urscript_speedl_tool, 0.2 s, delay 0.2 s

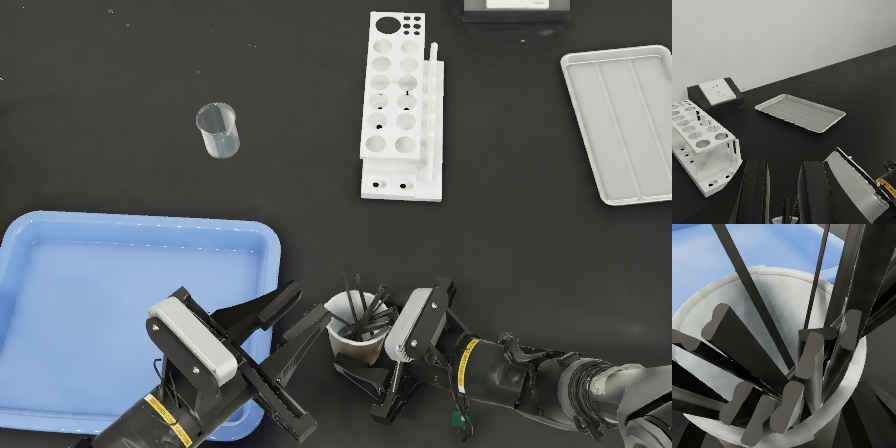R -3 818 315, -81 41 42, 46 1 89, 55. L -53 638 272, 70 8 71, 71 3 -71, 13. Camera 862, -3 87 48, 100 4 0

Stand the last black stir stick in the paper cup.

speedl(in_tool([-0.019, 0.071, -0.033, -0.18, -0.01, 0.07]), a=5) # right
rq_move(114) # right
speedl(in_tool([0.000, 0.000, 0.000, 0.00, 0.00, 0.00]), a=5) # left
rq_move(222) # left
